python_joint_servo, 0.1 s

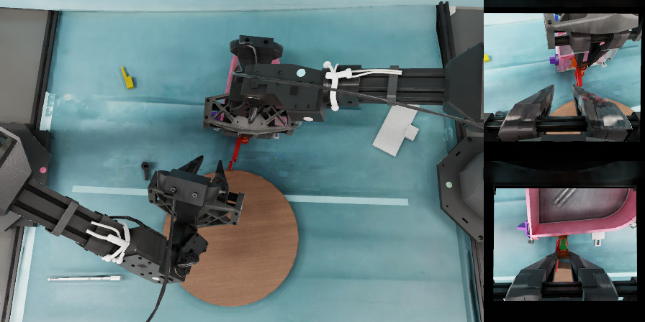R joints -9 30 -7 -2 67 84, 87 3 68, 4 1 -100, -5 -100 -2, 17. L joints -25 25 20 66 81 -138, 16 67 93, 89 -23 -40, -23 -97 4, 28. Camera -184 37 815, 27 -3 -96, 2 -100 4
right.servo_j([-0.151, 0.521, -0.130, -0.041, 1.167, 1.467])
right.gripper.move(0.017)
left.servo_j([-0.435, 0.431, 0.351, 1.158, 1.410, -2.412])
left.gripper.move(0.028)

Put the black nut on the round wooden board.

right.gripper.move(0.000)
left.servo_j([-0.450, 0.324, 0.411, 1.020, 1.410, -2.385])
left.gripper.move(0.027)
